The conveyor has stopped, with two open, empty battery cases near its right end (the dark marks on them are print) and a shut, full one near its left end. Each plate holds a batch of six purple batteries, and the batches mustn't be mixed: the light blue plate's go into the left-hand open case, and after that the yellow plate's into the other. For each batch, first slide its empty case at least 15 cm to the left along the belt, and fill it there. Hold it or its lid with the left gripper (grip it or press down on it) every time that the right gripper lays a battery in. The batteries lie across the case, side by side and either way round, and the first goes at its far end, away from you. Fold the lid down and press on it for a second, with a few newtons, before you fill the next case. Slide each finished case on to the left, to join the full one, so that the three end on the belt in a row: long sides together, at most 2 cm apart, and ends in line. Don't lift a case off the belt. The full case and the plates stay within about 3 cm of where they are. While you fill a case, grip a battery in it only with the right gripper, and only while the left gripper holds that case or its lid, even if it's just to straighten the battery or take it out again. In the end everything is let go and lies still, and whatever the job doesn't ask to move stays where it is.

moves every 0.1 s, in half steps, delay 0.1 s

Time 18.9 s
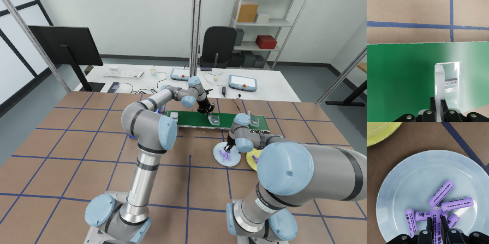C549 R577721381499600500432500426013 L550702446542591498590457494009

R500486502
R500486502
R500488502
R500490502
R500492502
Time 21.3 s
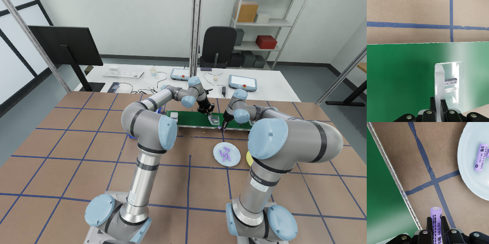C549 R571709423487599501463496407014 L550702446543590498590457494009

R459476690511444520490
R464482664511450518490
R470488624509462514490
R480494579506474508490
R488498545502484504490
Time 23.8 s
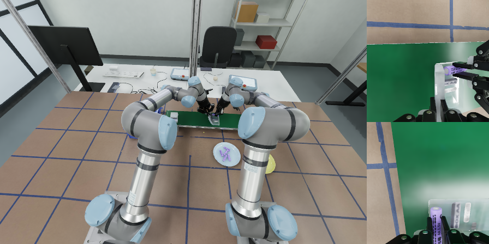C549 R564710454476597502494500400014 L550702446542590498590457494009

R502502498498502500507
R502500498498500500507
R502488500
R500478500
R500468500
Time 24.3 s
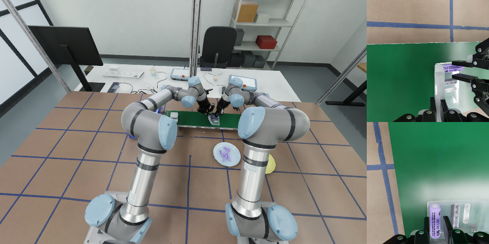C549 R565711454476597501493499400020 L550702446542590498590457494009

R500460502
R500464502
R500472502
R500480502
R500486502
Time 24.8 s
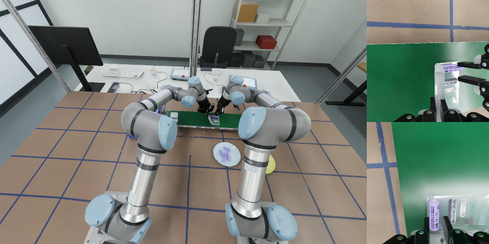C549 R565707453476597500494499400020 L550702446542590498590457494009

R500490502
R500492502
R500496500
hold
hold
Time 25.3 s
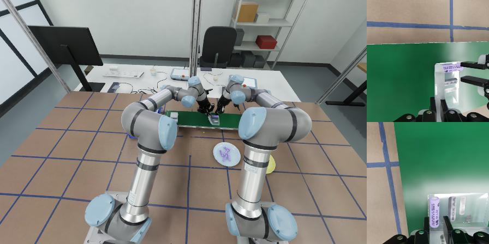C549 R565705454476597501494499400020 L550702446542590498590457494009

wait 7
R502500498500502500500
R505500486498508500500
R511500469496518498500
R516498449494530496500
R523498427492542494500
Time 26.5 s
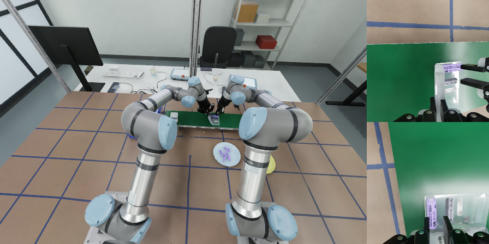C549 R565706453476597501492499400020 L550702446542590498590457494009

R529500403490554490500
R537502382487564489500
R540506362485572487500
R543510344485580487500
R544516328485586487500
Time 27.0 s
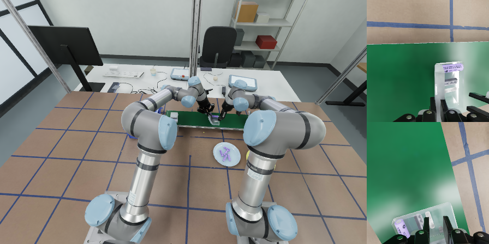C549 R569706437481598501463494407020 L550702446542590498590457494009

R543520316485590485500
R543526306487592485500
R541530300489592484500
R539536300489592484500
R535538302491590484500
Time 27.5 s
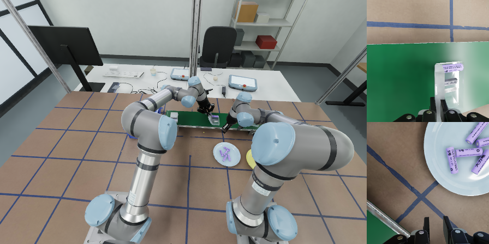C549 R575710410489599501425492434020 L550702446542590498590457494009

R531542310493586484500
R528542323493578486500
R525540341495570486500
R520536363497560488500
R517530389498548490500
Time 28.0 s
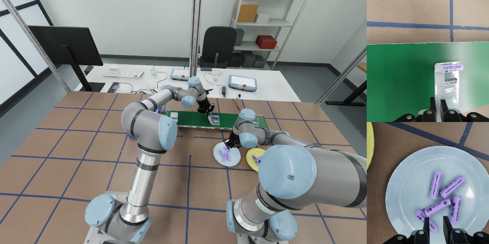C549 R580716382496600500404496472020 L550702446542590498590457494009

R512522419500536492500
R508514448500522496500
R505508470500514498500
R503504484500506498500
R504502494
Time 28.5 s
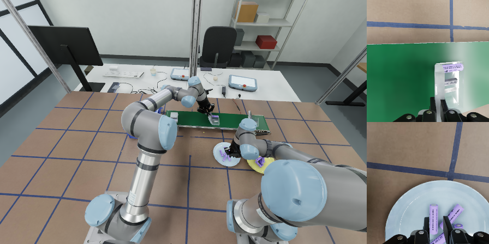C549 R581719370500600500401500489020 L550702446542590498590457494009

hold
hold
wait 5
R498510500
R498522500
R498532500
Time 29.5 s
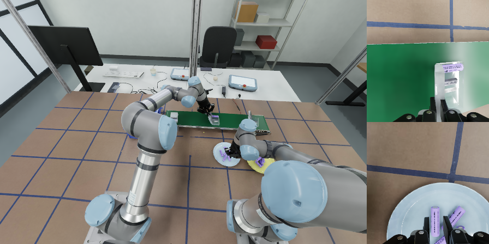C549 R582719370500600500400500490020 L550702446542590498590457494009

R498542498
R498546498
R498548498
R500538498
R500534498
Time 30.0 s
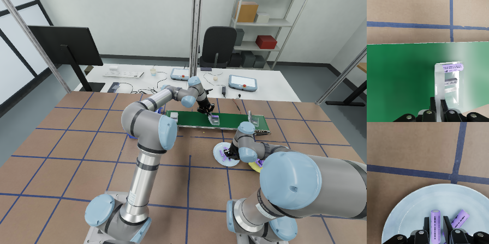C549 R582725370500600500400500490020 L550702446542590498590457494009

R500532498
R500528498
R498526498
R498522498
R498518498
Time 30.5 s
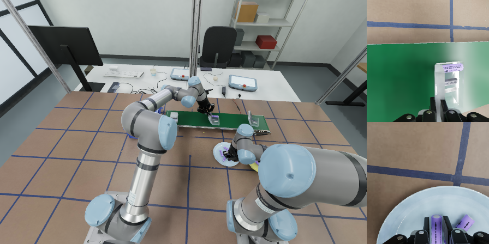C549 R582729370500600500400500490020 L550702446542590498590457494009

R500514498498502500479
R500510498498502500479
R500506498498502500479
hold
R500500498500500500486
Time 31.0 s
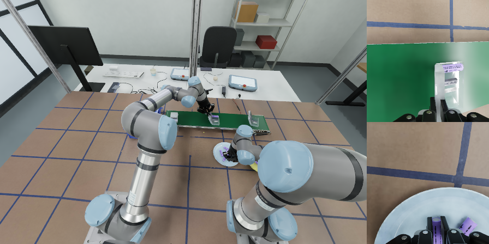C549 R582731370500600500400500491013 L550702446542590498590457494009

R500500498500500500486
R500488498500500500486
R500476498
R500466498
R500458500
R500454502
R500452502
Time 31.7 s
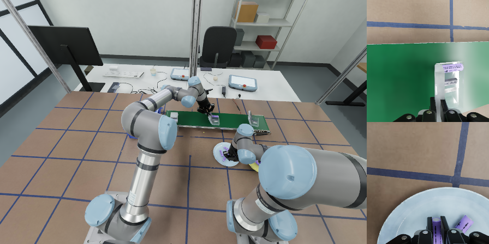C549 R581728369500600499400500491013 L550702446542590498590457494009

R500462502
R500474502
R500484502
R500492500
R500494500
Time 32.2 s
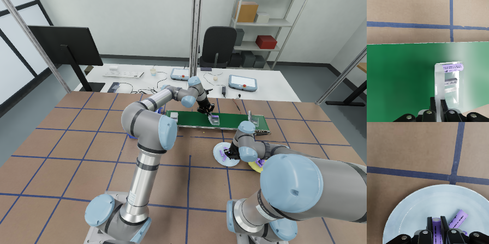C549 R582723369500600499400500491013 L550702446542590498590457494009

hold
hold
hold
hold
hold
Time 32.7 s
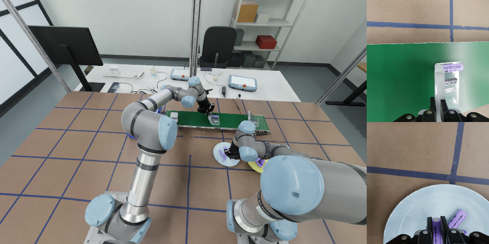C549 R582722369500600500400500491013 L550702446542590498590457494009

hold
R498500506500498502490
R497496518500492502490
R496490540500482504490
R491484564500470506490
R488476593500458508490
R483470617502446510490
R480464639503436512490
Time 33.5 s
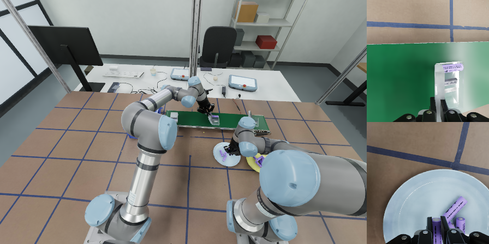C549 R581721375499600500402499483013 L550702446542590498590457494009

R477460657505426514490
R474458671507418516490
R472458681509412516490
R469458688511408516490
R467462690511406516490
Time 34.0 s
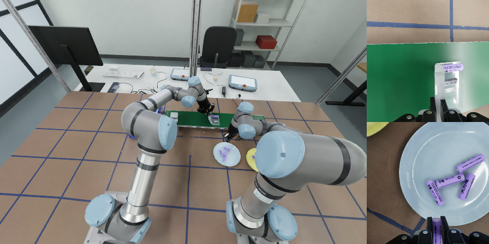C549 R578715397493600501414494449013 L550702446542590498590457494009

R467464686513406515490
R464468680513408515490
R464472670515410515490
R465476658515416515490
R467482644515422513490
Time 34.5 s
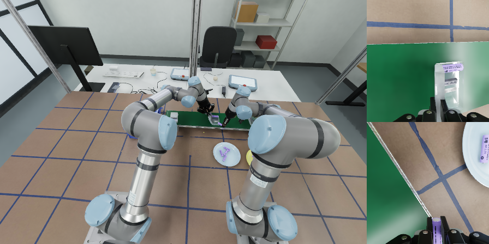C549 R574709425484599501449493414013 L550702446542590498590457494009

R470486626515430511490
R473490607513440511490
R478492585510452510490
R483496561508464508490
R488498539504478504490
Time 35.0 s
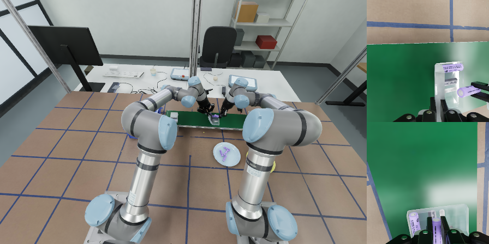C549 R570706446477597501486498401013 L550702446542590498590457494009

R491502520502486502490
R494502510502494502490
R496504504
R496504502
R496504502
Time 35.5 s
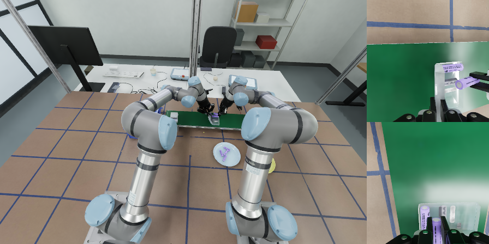C549 R569705450476597502493500400013 L550702446542590498590457494009

R498504500
R498504498
hold
hold
hold
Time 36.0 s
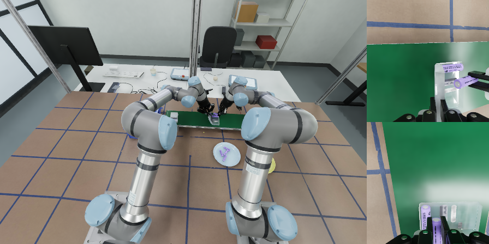C549 R568706450475597502494500400013 L550702446542590498590457494009

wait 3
R500506500
R500514500
R500520500
R502524500
R502524500
R500522500
R500520500
R500516500
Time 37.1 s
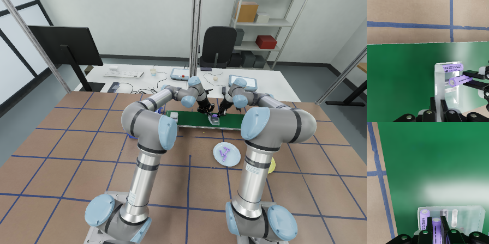C549 R568709450475597502494500400013 L550702446542590498590457494009

R500512500
R500508502500498498514
R502504502500498498508
R502502500500498498508
R502498502500500500508
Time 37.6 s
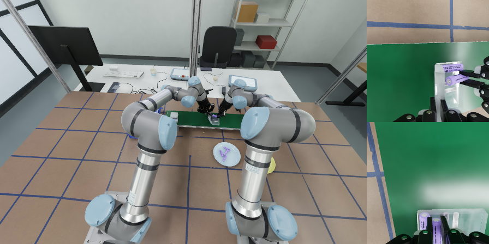C549 R568711450476597501494500400015 L550702446542590498590457494009

R502486502
R500476500
R500466500
R500458500
R500464502
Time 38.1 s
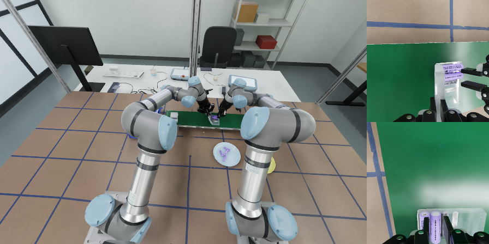C549 R568710450476597501494500400021 L550702446542590498590457494009

R500472502
R500482502
R500488500
R500490500
R500492500
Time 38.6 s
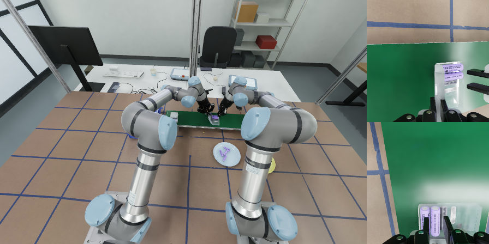C549 R568706450476597501494500400021 L550702446542590498590457494009

R500494500
R500496500
hold
hold
hold
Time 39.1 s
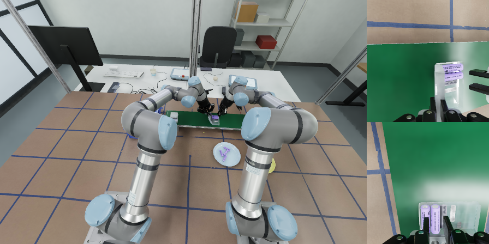C549 R568705450475597502494500400021 L550702446542590498590457494009

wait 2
R500504492500496498500
R503506470502486496500
R509512438506472492500
R515518397509456486500
R521526357511440481500
R526534319513428477500
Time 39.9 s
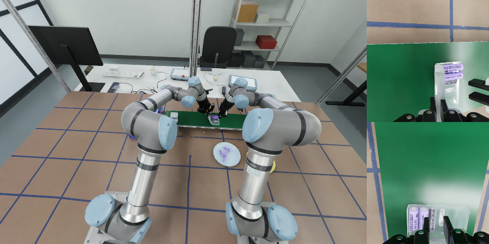C549 R569706443478597501503502400021 L550702446542590498590457494009

R530542288513418475500
R533548266511412473500
R535552256509410474500
R533554260507412474500
R532552276505420476500
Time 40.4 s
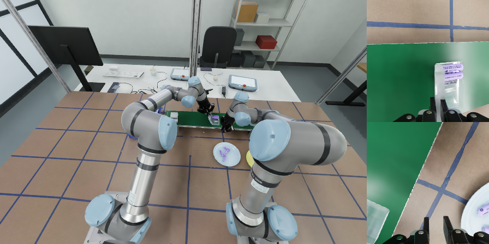C549 R573712412490599500544505410021 L550702446542590498590457494009

R527546309503432480500
R521536355501448484500
R514524405500466490500
R509516443500480494500
R505508472500490496500
